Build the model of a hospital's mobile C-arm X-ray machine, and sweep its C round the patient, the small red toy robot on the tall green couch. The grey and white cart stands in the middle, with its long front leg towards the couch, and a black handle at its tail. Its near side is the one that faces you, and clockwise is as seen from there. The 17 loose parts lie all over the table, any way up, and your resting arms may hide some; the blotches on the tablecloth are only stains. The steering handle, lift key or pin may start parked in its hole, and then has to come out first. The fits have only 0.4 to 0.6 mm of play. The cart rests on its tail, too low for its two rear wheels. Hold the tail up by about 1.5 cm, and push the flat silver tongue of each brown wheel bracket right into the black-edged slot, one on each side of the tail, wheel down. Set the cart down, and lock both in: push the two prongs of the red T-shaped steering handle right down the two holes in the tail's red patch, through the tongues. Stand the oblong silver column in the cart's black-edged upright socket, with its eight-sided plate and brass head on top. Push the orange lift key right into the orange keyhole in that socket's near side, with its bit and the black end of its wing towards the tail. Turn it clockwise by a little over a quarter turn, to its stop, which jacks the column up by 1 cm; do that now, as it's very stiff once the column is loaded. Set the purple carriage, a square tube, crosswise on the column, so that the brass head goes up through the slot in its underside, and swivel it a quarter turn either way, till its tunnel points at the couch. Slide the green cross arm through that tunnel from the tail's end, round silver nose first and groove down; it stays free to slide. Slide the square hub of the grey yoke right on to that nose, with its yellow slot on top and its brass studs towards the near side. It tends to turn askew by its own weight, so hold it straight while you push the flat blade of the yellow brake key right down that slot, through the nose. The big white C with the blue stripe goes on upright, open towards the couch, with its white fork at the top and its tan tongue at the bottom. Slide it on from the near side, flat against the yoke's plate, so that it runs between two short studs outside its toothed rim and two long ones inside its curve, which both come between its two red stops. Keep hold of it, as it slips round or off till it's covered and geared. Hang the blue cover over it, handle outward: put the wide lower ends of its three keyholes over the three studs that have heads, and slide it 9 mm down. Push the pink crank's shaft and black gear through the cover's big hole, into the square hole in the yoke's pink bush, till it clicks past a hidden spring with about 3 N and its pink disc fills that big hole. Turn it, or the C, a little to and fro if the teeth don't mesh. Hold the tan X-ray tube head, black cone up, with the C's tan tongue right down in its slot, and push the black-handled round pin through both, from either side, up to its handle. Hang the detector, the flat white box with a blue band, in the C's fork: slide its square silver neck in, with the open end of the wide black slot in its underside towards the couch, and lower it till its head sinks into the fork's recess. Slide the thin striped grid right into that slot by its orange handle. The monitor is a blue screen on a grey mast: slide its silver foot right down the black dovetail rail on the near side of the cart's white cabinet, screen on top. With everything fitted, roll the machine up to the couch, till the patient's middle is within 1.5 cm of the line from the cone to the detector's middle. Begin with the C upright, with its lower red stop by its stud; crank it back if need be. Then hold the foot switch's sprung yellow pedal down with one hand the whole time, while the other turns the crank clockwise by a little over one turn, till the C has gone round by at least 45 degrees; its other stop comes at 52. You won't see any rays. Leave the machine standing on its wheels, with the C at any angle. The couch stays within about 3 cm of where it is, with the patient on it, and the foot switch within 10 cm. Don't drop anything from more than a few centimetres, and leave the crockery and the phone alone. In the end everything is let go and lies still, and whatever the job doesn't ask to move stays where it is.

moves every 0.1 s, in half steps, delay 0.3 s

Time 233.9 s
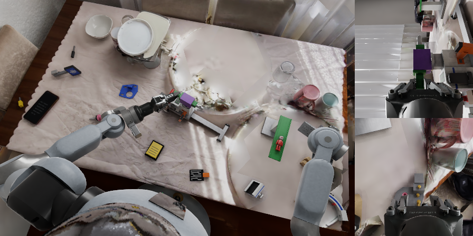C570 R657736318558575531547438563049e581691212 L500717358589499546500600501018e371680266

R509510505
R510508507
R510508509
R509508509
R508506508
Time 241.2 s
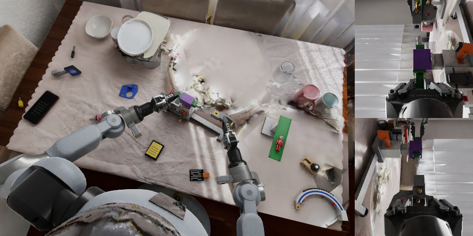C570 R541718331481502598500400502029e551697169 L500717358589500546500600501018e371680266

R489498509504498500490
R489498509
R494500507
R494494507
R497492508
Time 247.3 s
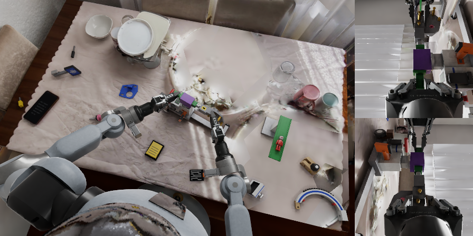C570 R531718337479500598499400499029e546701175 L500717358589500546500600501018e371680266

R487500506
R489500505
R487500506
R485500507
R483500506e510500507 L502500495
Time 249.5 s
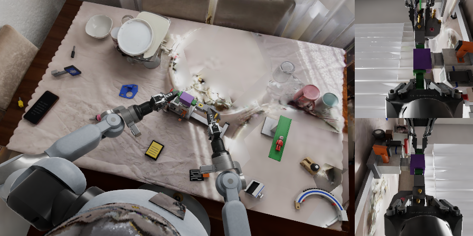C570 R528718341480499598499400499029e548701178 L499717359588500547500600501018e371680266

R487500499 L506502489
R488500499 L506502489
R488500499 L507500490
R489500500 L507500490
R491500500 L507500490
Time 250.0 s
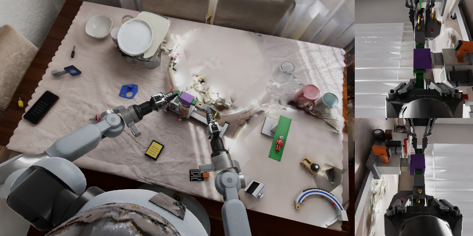C570 R527718342480499598499400499029e549702179 L499717359588500547500600501018e371680266

R490500498 L507500490
R489500500 L507500490
R490500502501498502490 L507500490
R490500502502500504490 L507500490
R491500504 L507500490
R490500502 L507502490
R489500500 L506502489
R489500500e508500503 L506502489
R489500500e508500503 L506502489
R489500500 L506502489
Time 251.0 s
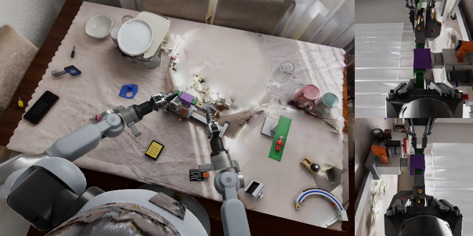C570 R527718342481498598500400498029e549702179 L499717360588500547500600501018e371680266

R489500500 L506502489
R489500500 L506502489
R489500500 L506502489
R491500500 L506502489
R493500499 L506502489
R494500496499498503490 L506502489
R496500495 L506502489
R496500495499500503490 L507502490
R495500498 L507502490
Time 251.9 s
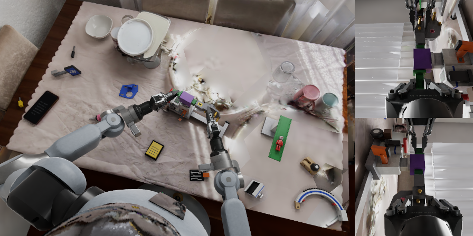C570 R527718342481498598501400498029e550702179 L499717359588500547500600501018e371680266

R491500500 L505502491
R488500503 L505502491
R486500502e507500506 L505502491
R486500502e509500505 L507502490
R486500502 L506502489
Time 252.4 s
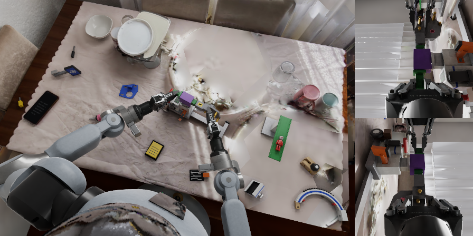C570 R527718342482498598501400499029e550701179 L499717359588500547500600502018e371680266

R485500500 L506502489
R485500500 L506502489
R487500499 L506502489
R487500499 L506502489
R485500500 L506502489
R485500500 L506502489
R487500499 L506502489
R490498498 L506502489
R495498494 L506502489
R499496492 L506502489
R496498495 L505500491
R493498499500496504490 L505500491
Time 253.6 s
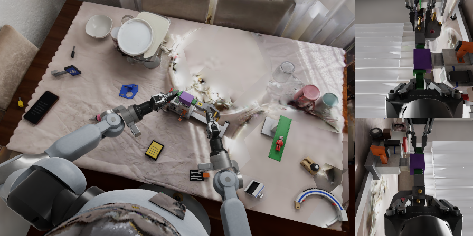C570 R527718342482499598501400499029e551701180 L499717359588500547500600501018e371680266

R493498499501498506490 L504500494
R491498500501502506490 L504502494
R488498499 L504502494
R488496499501504502490 L504502494
R488496499501502497490 L504502494
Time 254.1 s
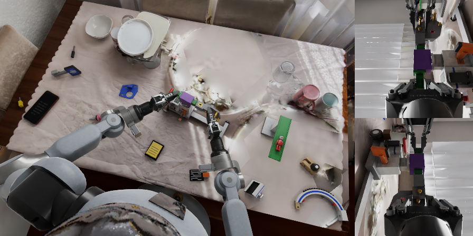C570 R527718342482499598503400499029e551701179 L499717359589499546500600501018e371680266

R487496499500500496490 L504502494
R487496501501496497490e515498504 L504502494
R487498501502494499490e518498507 L504502494
R487498501501494502490 L504500494
R485500500 L504500494
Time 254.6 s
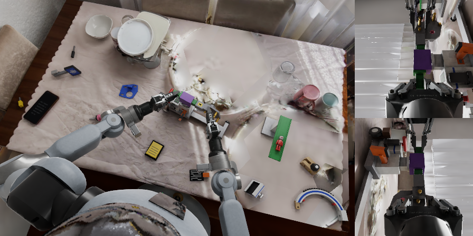C570 R527718342485499599501400499029e550701179 L499717359589499546500600501018e371680266

R485498500 L504500494
R487498499 L504500494
R487498499 L504500494
R487498499 L504500494
R487498499 L504500494
R487498499 L504500494
R487498499 L504500494
R487498499 L504500494
R487498499 L504500494497502499516
R487498499 L504500494497502499516
R487498499 L502500495500500500513
R487498499 L499504498501500502505
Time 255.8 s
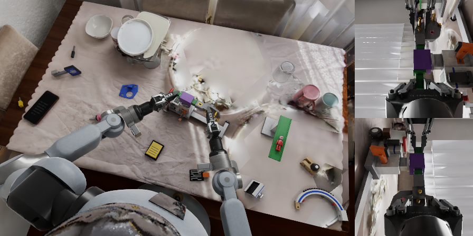C570 R527718342483498599501400498029e552701180 L500717359589499546500600501019e371680266

R487498499 L499506498
R488498499 L500504500
R488498499 L500504500
R488498499 L500506500
R488498499 L497506497
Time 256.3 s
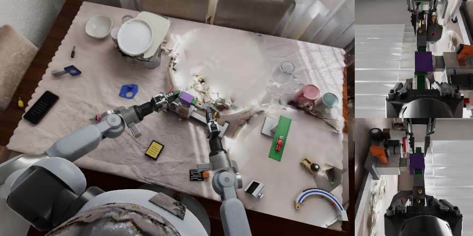C570 R527718342483498599501400498029e552701180 L500716358589499546501600501032e370679265

R488498499 L491504495
R488498499 L478506490
R488498499 L465502489
R490498498 L443500490500496504500
R493498499 L430496490501496506500
R493498499 L451496498502496505500
R493498499 L450494505500494509500
R495498498 L434490505499494513500
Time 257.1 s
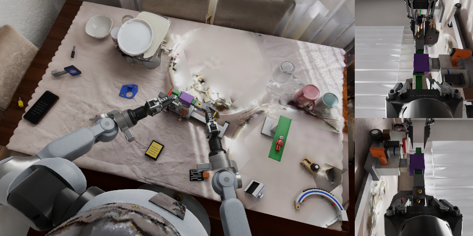C570 R526718342483498598502400499029e552701180 L492717353589501545499600499033e366673263

R495498498 L426490507500494515500
R495498498 L428490506499494518500
R495498498 L425492509500492520500
R495498498 L424490512500492520500
R496498500 L449494509499496513500
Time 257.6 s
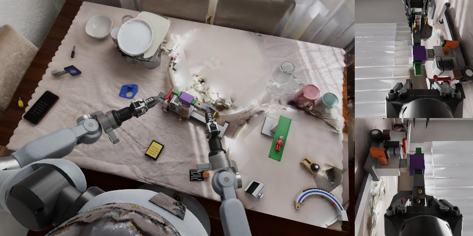C570 R526718342483498598502400499029e552701180 L476716351587512548488599497033e356657260

R496498500 L449494509501496513500
R496498500 L434498510500494515500
R496498500 L422500511498492521500
R496498500 L448496512499494513500
L450496511501494513500
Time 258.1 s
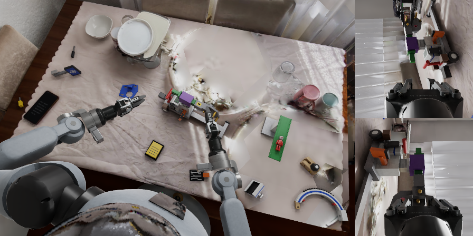C570 R526718342483498598502400499029e552701180 L460715352583524551475597496033e350643257

L434502510501494517500
L420502512500492520500
L446498511499494513500
L448498510499494513500
L434502510501494517500
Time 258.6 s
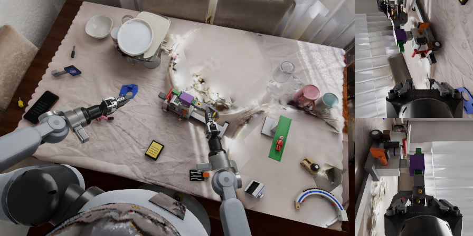C570 R526718342482498598502400499029e552701180 L445716352576536554461592492033e348634249

L420504512500492520500
L446502511499494513500
L446500511499496513500
L432502509499494518500
L416504513500492520500
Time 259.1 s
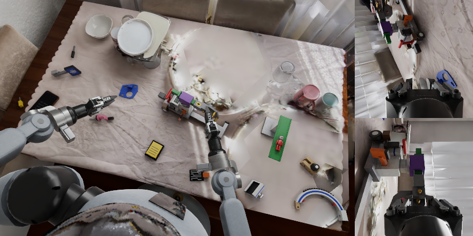C570 R526718342482498598502400499029e552701180 L431717353568546556451586489033e348628242

L444502512501494513500e506508469
L442502513501494513500e508514468
L429504512501492517500
L414504514500492520500
L443502510499494513500
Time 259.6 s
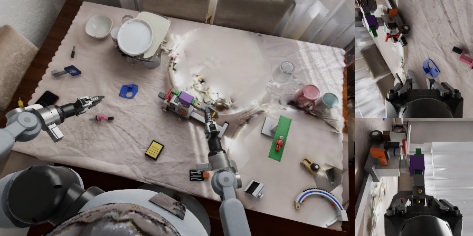C570 R525718342482498598502400499029e552701180 L418718352560555557441579486033e349625236

L441504511500494515500e507516477
L428506510499494518500e509520472
L417502515502492519500
L441500515501494513500
L441504511499494513500
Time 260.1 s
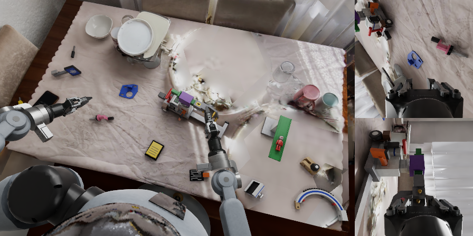C570 R525718342482498598502400499029e552701180 L402720353549565558430569482033e350625231

L426506511499492518500e504504489
L415508511500492520500e503506488
L441502511501494513500
L441502511501494513495
L427506508499492518495
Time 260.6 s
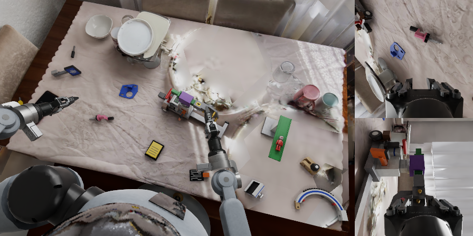C570 R525718342482498598502400499029e552701180 L387723354537572559422559478033e351625228

L413508510498492521500
L441502511501494513500e501508497
L441504511501494513500e503512497
L428508510501492517500
L415510510500492520500
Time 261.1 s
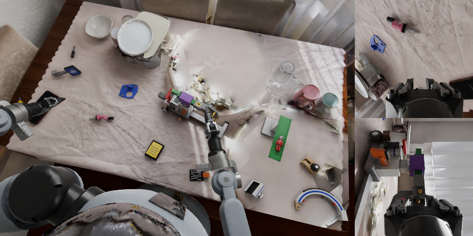C570 R525718342482498598502400499029e552701180 L373725354526576559416548474029e351625228

L443502510501494513500
L441504509499494513500
L428506510499494518500
L413508510500492520500e499512507
L441504509501494513500e500516500
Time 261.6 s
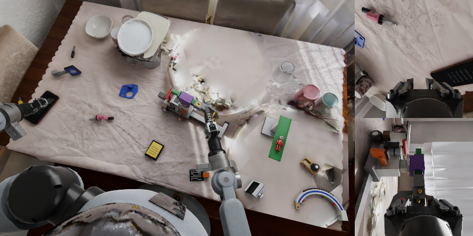C570 R525718342482498598502400499029e552701180 L359728354514580558412538470029e351626228

L442506508501494513500
L429512508501494517500
L416514509500492520500
L444508507499494513500
L447510508501494513500
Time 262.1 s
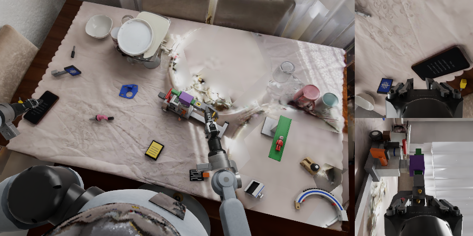C570 R525718342482498598502400499029e552701180 L345731355502582558409526467029e351627230

L432516510500494515500
L424518507499492518500
L442508508501494513500e500516509
L454508505502496510500e500516509
L455508507502494510500
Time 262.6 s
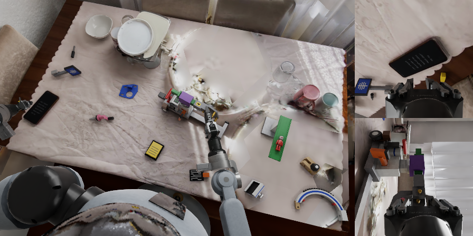C570 R525718342482498598502400499029e552701180 L328736355487582556408511462029e349628234

L457508506500496509500
L465504509501496508500
L468502508502496505500
L475502507502498504500
L480496509
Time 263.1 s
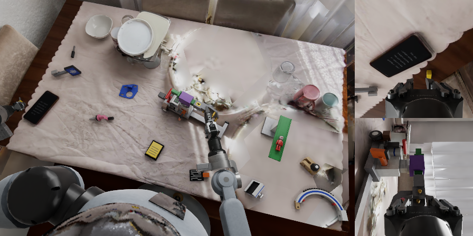C570 R525718342482498598502400499029e552701180 L320739355480581555408504460029e349630236

L482496508502498505500
L479498507502498505500
L479500507502496504500
L477498508502496504500
L484496509
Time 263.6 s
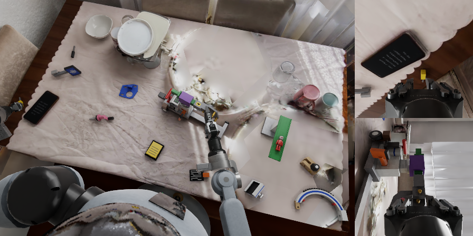C570 R525718342482498598502400499029e552701180 L317741355477581554409502460029e349631238

L488494508
L490492507
L491492509
L491492509
L491492509
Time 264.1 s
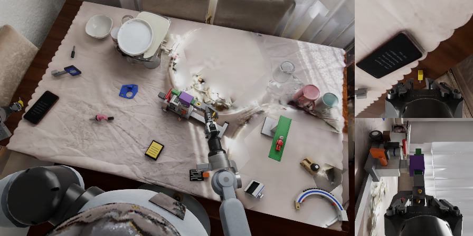C570 R525718342482498598502400499029e552701180 L315742355476581554409501459029e349631239

L491492509
L491492509
L494494505
L495496504
hold
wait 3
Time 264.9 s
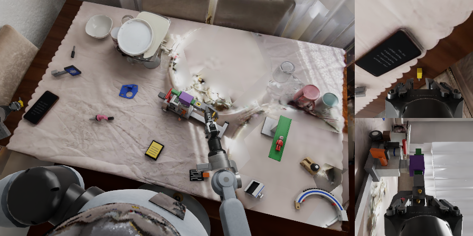C570 R525718342482498598502400499029e552701180 L314741356475580555409500458029e349631239

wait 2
L499504503
L498510505
L499510503
L496510502
L495512504
L496514506
L495516504
L495514504
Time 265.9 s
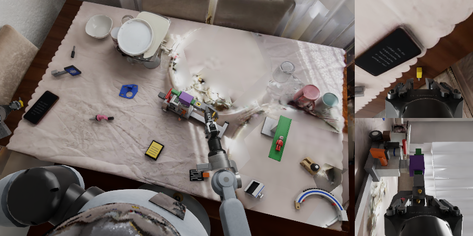C570 R525718342482498598502400499029e552701180 L313743358475580555409501458029e349633241

L496510502
L497510503
L497514503
L496514506
L495514504
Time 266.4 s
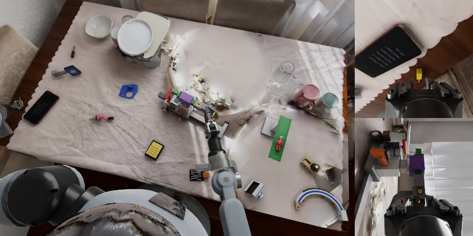C570 R525718342482498598502400499029e552701180 L312745359475580555409501458029e348634243

L497510503
L497512503
L498512505
L496514506
L497512503
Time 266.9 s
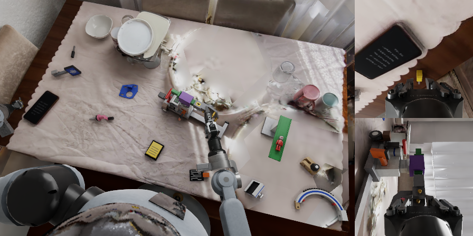C570 R525718342482498598502400499029e552701180 L311748361475580555409501458029e348636246

L496510502
L498508501
L498506501
hold
L500502500499500498471
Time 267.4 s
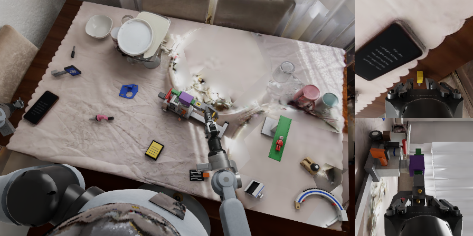C570 R525718342482498598502400499029e552701180 L311750363475580555409501458029e348637248

L501502497499500498471
L501502497500500500482
L501502497500500500488
L501502497500500500488
L501502497500500500488
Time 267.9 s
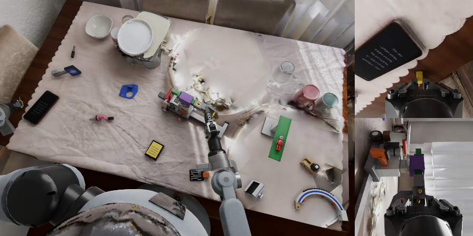C570 R525718342482498598502400499029e552701180 L310750363475580555409501458012e348637248

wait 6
L502494499
L502486499
L508470499499500498490
L516458497498498496490
L545448498498496490490
L568444496498494486490
L579452500500494485490
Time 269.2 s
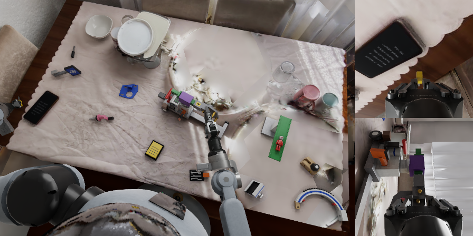C570 R525718342482498598502400499029e552701180 L312746362476581554410502457013e348635246

L578464503500494485490
L575470502500494485490
L549478502500496491490
L550480504500496491490e499490498
L562478505501492487490e498490501
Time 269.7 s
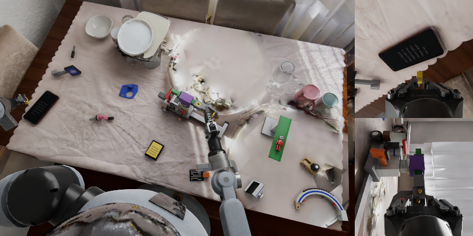C570 R525718342482498598502400499029e552701180 L327736360482584551414511451013e349633240

L572474509501492487490
L549482507500496491490
L552482509500496491490
L560482506499490487490
L576476514502490484490
